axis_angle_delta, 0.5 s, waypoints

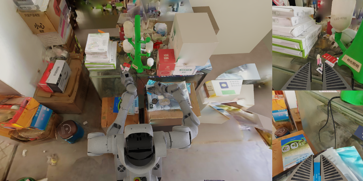R 603 -145 -92, 39 63 -67, 85 -53 0, 18. L 704 90 98, 88 22 -43, 25 -97 1, 32. Camera -139 20 1303, 47 -3 -88, -6 -100 -1

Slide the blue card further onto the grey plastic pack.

right position: -0.6 -1.0 -0.1; rotation: -0.33 -0.17 -0.93 0.1; gripper: 1.8
left position: 0.0 0.0 0.1; rotation: 0.84 -0.17 0.52 0.1; gripper: 3.4
